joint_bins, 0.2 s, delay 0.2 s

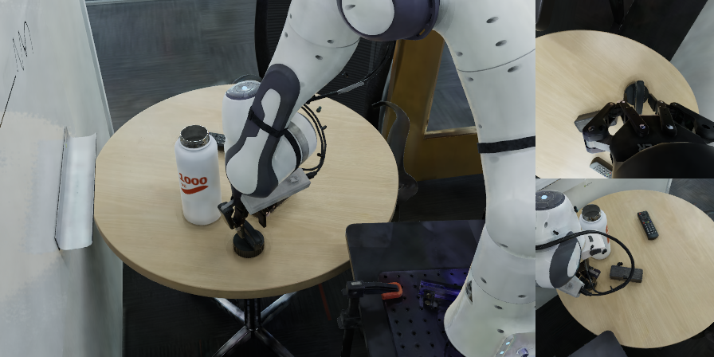R joints -35 31 -4 -134 3 164 17, 314 388 66, -1 -1 -100, -51 86 -1, 50. Camera -588 398 1010, 74 -4 -67, -6 -100 -1

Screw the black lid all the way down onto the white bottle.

128 128 128 128 128 128 128 146
